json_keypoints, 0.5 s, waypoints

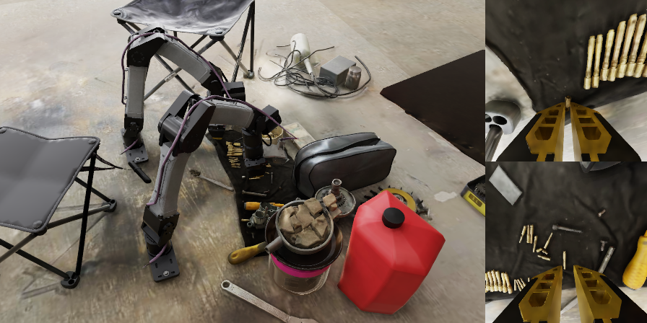R 352 -72 41, 12 1 -99, -20 -98 -3, 16. L 299 169 12, 2 -4 -100, -44 -90 3, 7. Camera 2 -897 967, 24 67 -70, 94 -34 0
{"right": {"points": [336.9, -72.2, 160.3, 355.1, -54.0, 41.8, 347.9, -89.2, 40.7]}, "left": {"points": [296.2, 174.1, 132.1, 292.7, 157.3, 12.6, 304.6, 181.4, 11.9]}}

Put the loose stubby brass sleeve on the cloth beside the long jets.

{"right": {"points": [336.5, -67.7, 160.7, 354.9, -49.8, 42.1, 348.0, -84.8, 41.1]}, "left": {"points": [296.5, 177.5, 130.1, 297.4, 164.6, 10.4, 306.9, 183.9, 10.3]}}
